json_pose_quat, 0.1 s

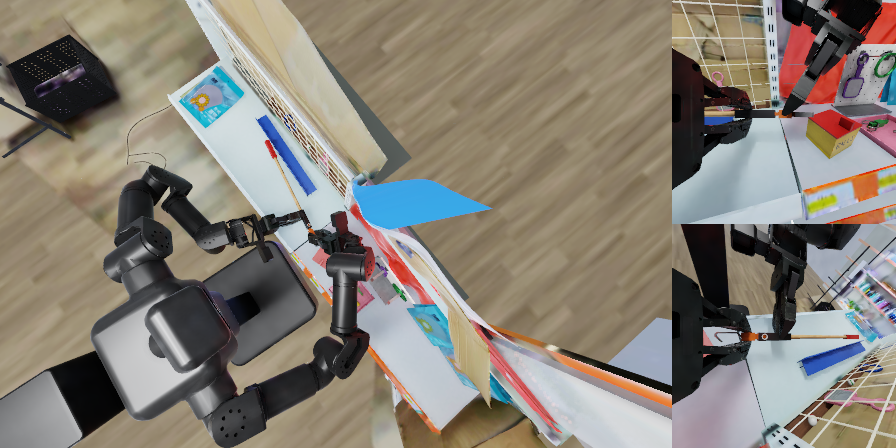R 393 73 86, -36 58 -73, 86 -9 -50, 17. L 396 155 85, 84 -19 -50, -50 6 -86, 16. Camera 418 -52 1194, 6 10 -99, 84 -55 0
{"right": {"position": [0.393, 0.073, 0.086], "rotation": [0.366, -0.738, -0.565, -0.039], "gripper": 0.017}, "left": {"position": [0.396, 0.155, 0.085], "rotation": [0.302, -0.559, 0.662, -0.397], "gripper": 0.016}}

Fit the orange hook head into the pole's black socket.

{"right": {"position": [0.393, 0.078, 0.086], "rotation": [0.365, -0.738, -0.566, -0.039], "gripper": 0.000}, "left": {"rotation": [0.301, -0.559, 0.663, -0.397], "gripper": 0.000}}
